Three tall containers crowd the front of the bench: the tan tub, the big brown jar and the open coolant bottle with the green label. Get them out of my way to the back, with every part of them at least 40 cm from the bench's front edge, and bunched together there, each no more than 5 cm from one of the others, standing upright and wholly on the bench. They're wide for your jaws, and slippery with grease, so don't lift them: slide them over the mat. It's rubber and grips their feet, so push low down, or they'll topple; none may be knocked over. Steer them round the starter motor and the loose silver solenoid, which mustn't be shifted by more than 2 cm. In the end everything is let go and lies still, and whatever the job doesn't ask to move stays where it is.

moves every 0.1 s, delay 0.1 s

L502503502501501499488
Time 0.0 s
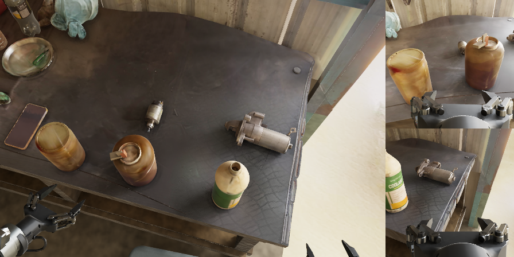C563 R582716283493559581600499509090e570649134 L420715313535557574589503455090e392675171

L503507504502502498488
L508519509503505497491
L514527514504508496500e482505516
L510522510502505497500e484502513
L511522509501504498500
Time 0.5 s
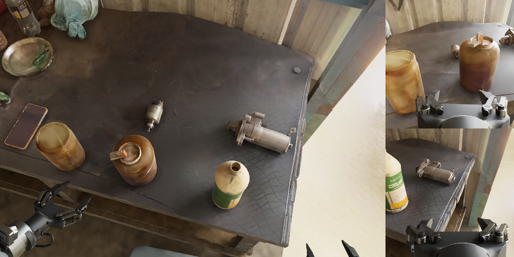C563 R582716283493559581600499509090e570649134 L424722317544551574586502448078e389677175

L518524512503505498500
L519528514503506497500
L519528513502506497500
L519528514502506497500
L520527513501505497500
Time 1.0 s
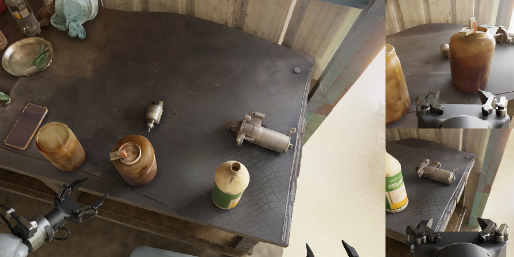C563 R582716283493559581600499509090e570649134 L434733323553545572580501440078e386683183

L510517507500503498500
L509514506501504499500
L510515508502505499500
L510516507501505499500
L507513506501504499500
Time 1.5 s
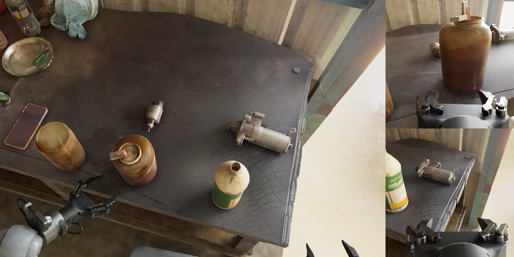C563 R582716283493559581600499509090e570649134 L440742328560541569575500434078e386689191

L506510505501503499500
L505509503
L503506502500502500500
L502504502500502499500
L502505503501502499500
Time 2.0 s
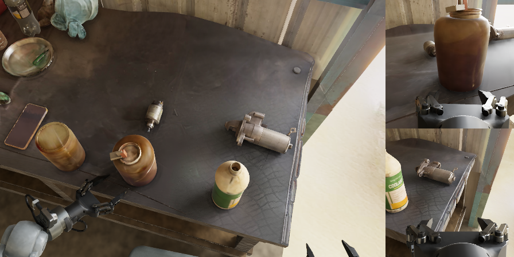C563 R582716283493559581600499509090e570649134 L443745329564539566572500431078e385691196

L503506502501503499500
L503507502500503500500
L502506503500503500500
L502503501
L500502501
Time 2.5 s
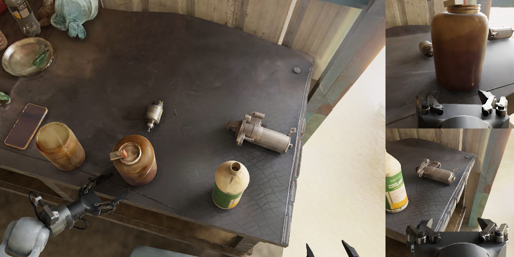C563 R582716283493559581600499509090e570649134 L445748330567538564569500428078e385693199

hold
hold
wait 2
R499503502501500500474 L502500502
R497505503502499501474 L505500505
R493512507504498502482 L508500509
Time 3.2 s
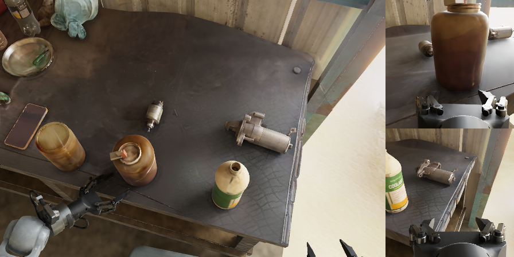C563 R581716283493558581600499509076e571650134 L445748331567538563569500427078e385693200

R490517510506498502495 L510500511
R484522512506498502500 L510500510
R480523513505499502500 L508500508
R475521514504500502500 L507500507
R472518514503500502500 L507499507
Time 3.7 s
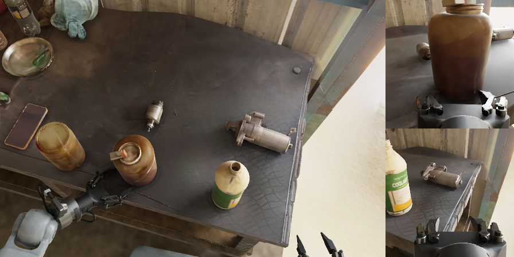C563 R575725289490550586599499512064e572657137 L450748335568538563568500427078e386696204

R470516514 L508499507
R471515513 L508499507501501500500
R470514513 L509498508
R470513513 L509498508
R470513513501499501500 L511498508
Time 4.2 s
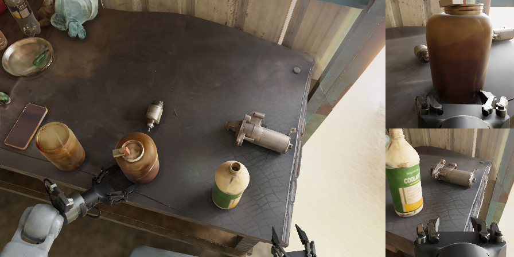C563 R561733296490548587599500512064e572669142 L453748338568538563568500426078e387698207

R470514513 L512498509500501499500
R471514512501499501500 L513498510
R470513513501498501500 L514498510
R474512512501496501500 L516498510501501499500
R477511512502494501500e490519511 L517498511
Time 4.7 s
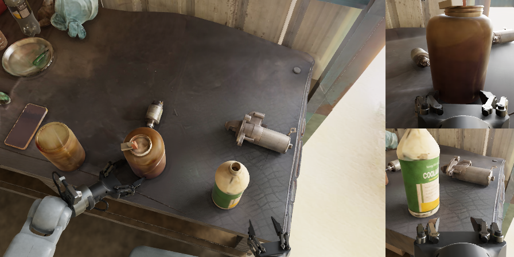C563 R547740302487547587599500515064e569679148 L459747343569538562567500426079e389701213

R482509510502492500500e493516510 L517499512500501499500
R487508509502492501500 L517499512
R491505508502492501500 L518499512500501500500
R494506506501492500500 L518498513
R495504505501493500500e500507507 L517498513
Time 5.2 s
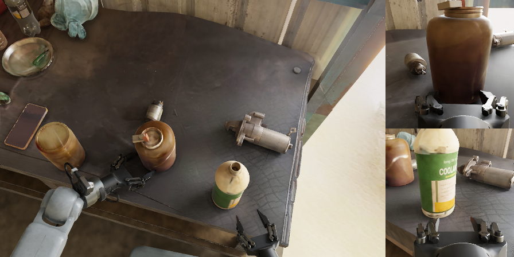C563 R539744306474543586596501529064e570685153 L467747349570538561566500425079e392704219

R497503504501493500500e496508506 L517498513
R500502505502495500500 L517498513
R500502505502495500500 L517499513
R499503503501494500500 L517499513501499499500
R500502503501494500500 L517499513
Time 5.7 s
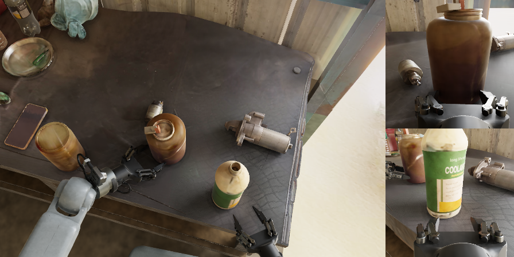C563 R537745308463541583592501540064e571688157 L474746355570537561566500425079e397708226

R501502503501495500500e499506506 L516499513500498499500
R500502503501495500500e495507505 L516499514
R501501504501496500500 L516499514500498499500
R501501504501496500500 L516499514500497500500
R501501503501496500500 L515499514500496500500
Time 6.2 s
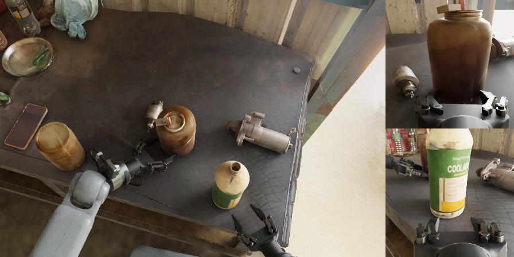C563 R536746309455540580587501548064e573690160 L482746362568536564568500427079e404711231

R501501503501496500500 L515498515501496499500
R501501502501496500500e498505505 L514498516501496499500
R501501502501496500500e497506505 L514498516500496500500
R501501503501497501500 L514498516500496500500
R501501503500497501500 L513498516500495499500e508502513
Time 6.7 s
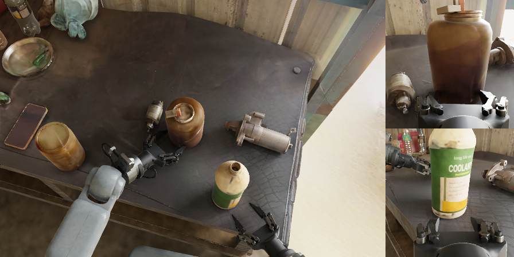C563 R535746310449538577584500555064e574692163 L489745369563536568573500432079e411713235

R501501502500497500500 L512499516500495499500e507501513
R500501502501496500500 L512499516501495500500
R500501501501496500500e499505506 L512499518500494500500
R501502501500497500500e497506505 L511499518500494500500e510501514
R501500503500498500500 L510499518500494500500e506500516
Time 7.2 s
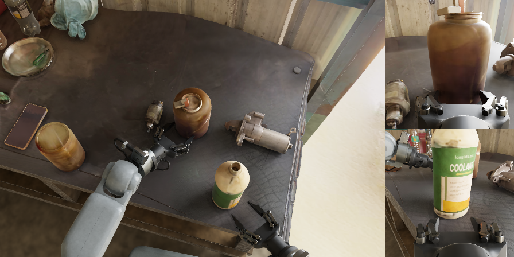C563 R535746310444537574580500560064e576693166 L495745377556535575580500440079e418714241

R501501503501497501500 L509500517500494500500
R501501502501497501500 L508499519500493500500
R501502501500497500500 L507499519500493500500
R499500501500497500500 L505500519500493500500e505498518
R500500501501497500500e498505505 L504500520500493500500e501496520
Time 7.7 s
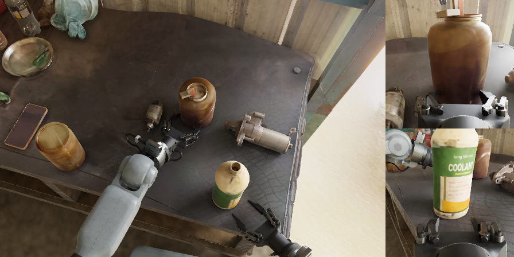C563 R535747311440536571577501564064e577694168 L499744386547535581586499450079e425715247

R500501501501497500500e496506505 L503499521501494501500
R502501502500498500500 L502498521501493500500
R501500502500498500500 L501499520500493500500
R501500502 L500499521500493500500e502494521
R501500501500499500500 L498498522500493500500e497493524
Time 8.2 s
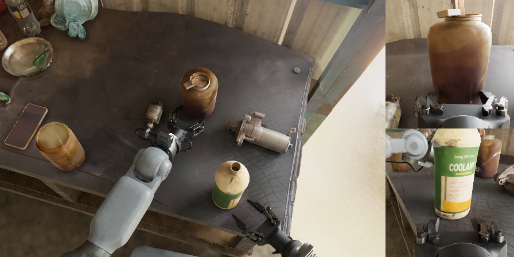C563 R535747311437536569574500568064e577696170 L501744395538535586592499460079e430713255

R500500500500498501500 L496499522501494501500
Re495504502 L496499522500494501500
Re493505501 L497499521500494500500
L494498522500494500500e500491522
L493499521500495500500e496490523
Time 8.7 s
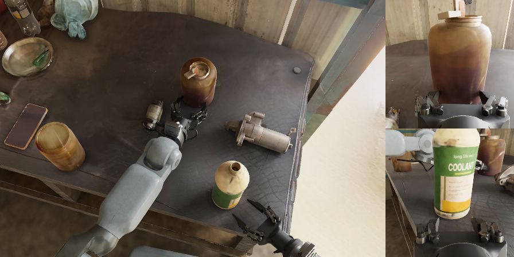C563 R535747311435535568573501569064e577697171 L501744406529535589595499469079e433710264

L491498522501496502500
L491500521500495501500
L491500520500495500500
L490499520500495500500e499489521
L489499521500495500500e496487522
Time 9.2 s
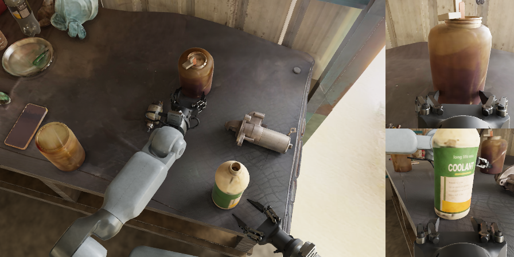C563 R535747311435535568572501569064e576697171 L500743415523535591597499476078e435706273

Re494503499 L488498522501496502500
Re494503499 L488499520500496501500
L489500518500496501500
L492500512e497491514
L492500511500497500500e495490514
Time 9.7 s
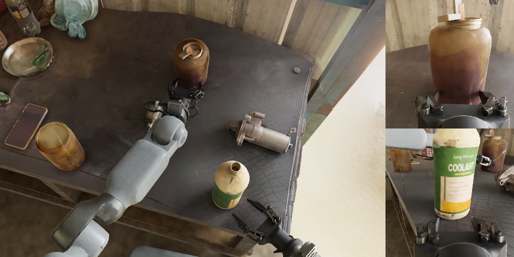C563 R535747311435535568572501569064e575698171 L497743424517535592598499482078e436701282

L491500512
L490500512
L492500509500498500500
L494500507
L494500506e497493509
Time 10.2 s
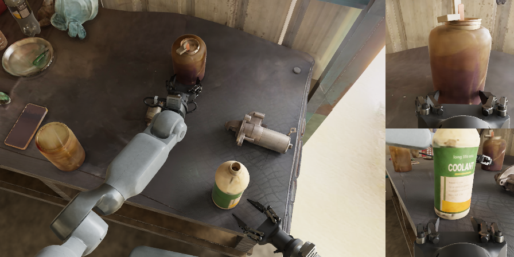C563 R535747311435535568572501569064e575698171 L495743429516535592599500483078e436698287

L494499507500498500500e495491510
L493499508
L493499508500498501500
L494499505
L496500502
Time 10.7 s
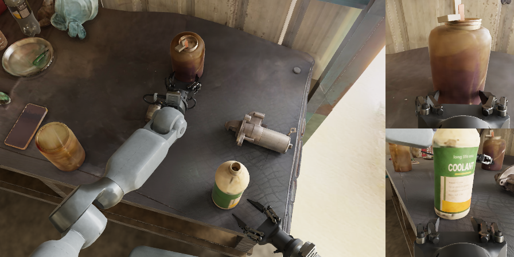C563 R535747311435535568572501569064e575698171 L493743432514535593599499485078e435695290

L497500501
L497500501e497497503
L497500501e497497503
L497499501
L497499501
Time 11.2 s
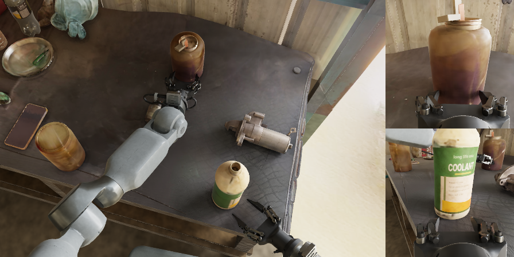C563 R535747311435535568572501569064e575698171 L493743432514535593599499485078e435694291

L497500501
L498500501
L498500501
hold
hold
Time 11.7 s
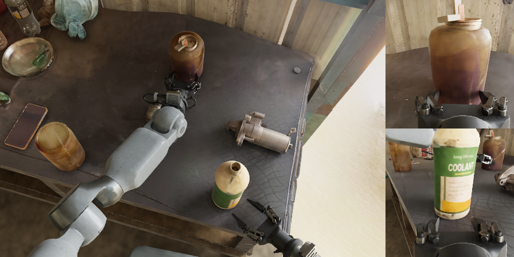C563 R535747311435535568572501569064e575698171 L493742432513535593599499486078e435694291

hold
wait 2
R497500503 L499497498499500500478
R495500505 L498495496499500500478
R490500509 L497487490497500500483
R488500511 L499482485495500500494
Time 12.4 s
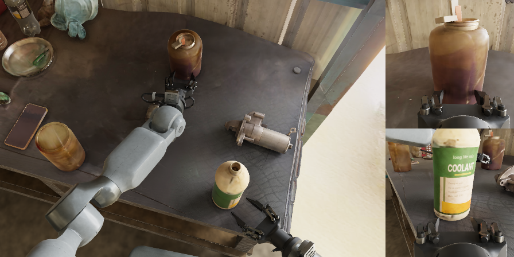C563 R534747313435535568572501569064e574699173 L490742431512537592599500487060e433695290

R489499510 L501475481496501499500
R491499508 L502474476496501499500e476502493
R492499508e489508506 L498477473496501499500e473502492
R493499508e487509506 L500476472496503500500
R494497510 L499481470496503499500
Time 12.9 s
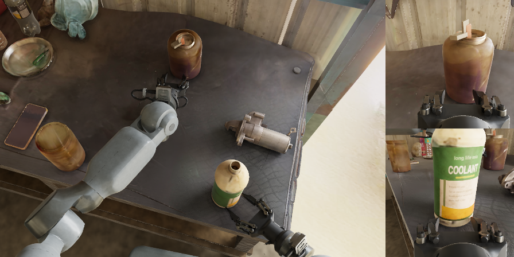C563 R530747317435536567572501569064e572702176 L484732421510546588599501489056e421696287

R495497510 L496482471498502499500
R494497510 L494486470
R494497510 L494488469498502499500e471498488
R493498510e489509510 L492491468e467495489
R492498511501499500500e487510511 L492490469
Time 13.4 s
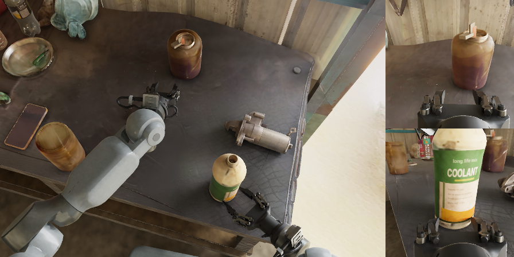C563 R528746321435536567572501569064e569705180 L477726407510551586599500488056e409698280

R491497513 L495496467
R491497513 L492498467e469494483
R490498513 L490498468e465489484
R490498514 L491498468501503500500
R489498515e487509516 L493501467500504499500
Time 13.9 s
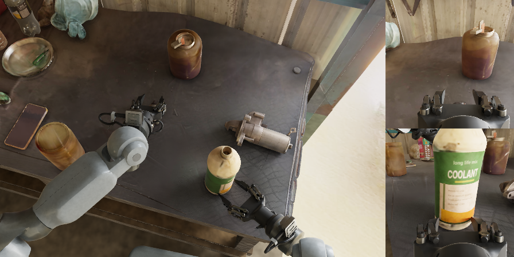C563 R524745327435535567572500570064e566708185 L468724393510550586599501488056e392694272

R489497516e485510517 L491503467500503499500
R488496517 L490501468
R488496517500499501500 L491503468501503499500e471484480
R488497516 L490503469501503499500e470481481
R488497516 L490505468
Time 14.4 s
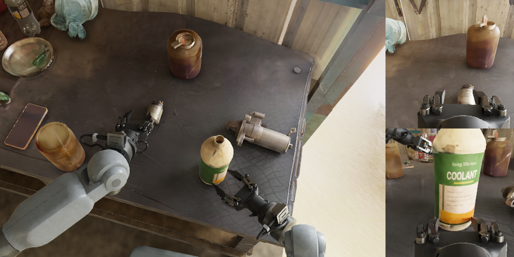C563 R520745335434535567572501570064e562712193 L458725379512549587599501486056e378689261

R488497516 L492506467500503498500
R488498516e489506517 L490505468501502498500
R488498516e488506517 L488506468
R488497516501499500500 L489506468500503499500
R488497516 L488506469501503499500
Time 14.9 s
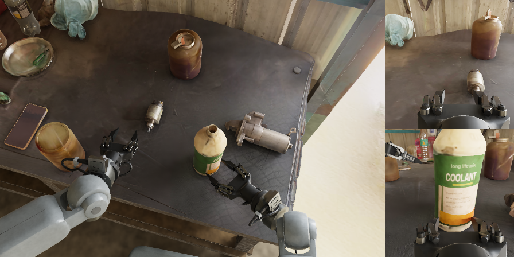C563 R515744343434535566571501570065e558714201 L449728365514547587599500484056e365679251

R489497517 L488507469e483478478
R489497516 L489508468500503499500e484477479
R490498514500499500500 L488507470
R493498508 L485509470500502500500
R497499503e493502504 L486508470501502499500
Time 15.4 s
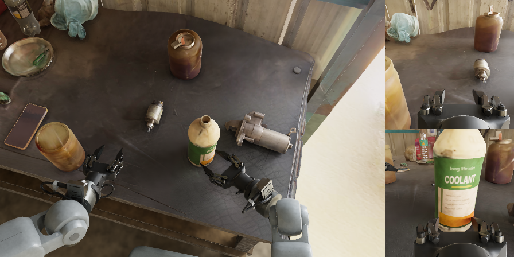C563 R511743350433535566570500571065e557715208 L439731352516545588598500482056e356665242

Re492502501 L486509470500503499500
R498499500 L486510470500503499500
R498499500 L485510472
L484512471500503500500
L482512472500504500500
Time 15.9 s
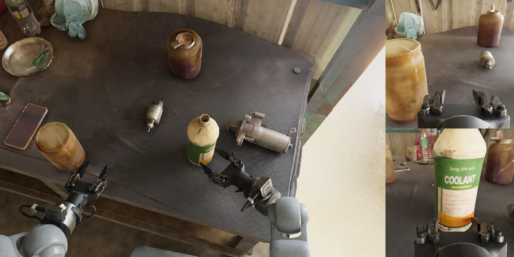C563 R510743351433535566570500571064e555715209 L428734340518542589598500480056e350648242

L479514473499503500500
L477514476500503500500
L477514477500504499500
L474515482500505500500
L472515486500505500500
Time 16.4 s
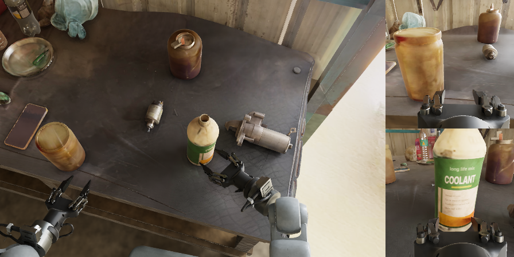C563 R510743351433535566570500571064e555715209 L416738330524539589597500474056e348634247

L470515492501505500500
L471515497501506500500
L474514502500506500500
L477512505500505500500
L483509508500504501500
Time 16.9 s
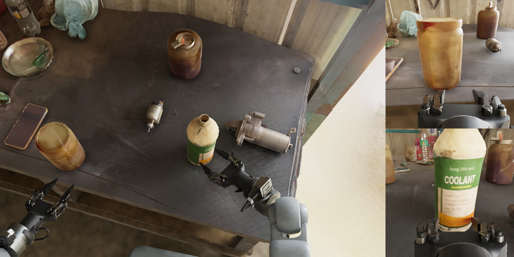C563 R510743351433535566570500571064e555716209 L402744330532538587594500465056e349630249

L492505504
L500504499
L505502496
L504502496
L504502496
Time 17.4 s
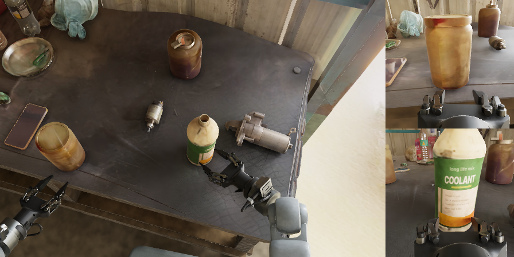C563 R510743351433535566570500571064e555716209 L398745332534537586593501463056e349631249

L504502497
L504502497
L503501498
L502501499
hold
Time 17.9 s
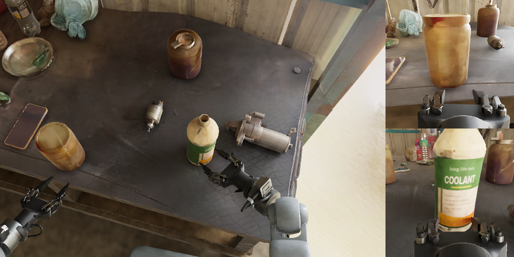C563 R510743351433535566570500571064e555716209 L399746331534538586593501463056e348631249

hold
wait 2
L498501503
L496502506
L491503515500501500500
L490504522
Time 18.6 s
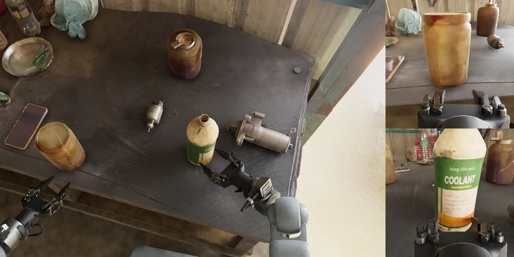C563 R510743351433535566570500571064e555716209 L399747332536538585592500462056e348632248

L490503523500500501500
L494502519
L497499515
L499499513
L501499511501501499500
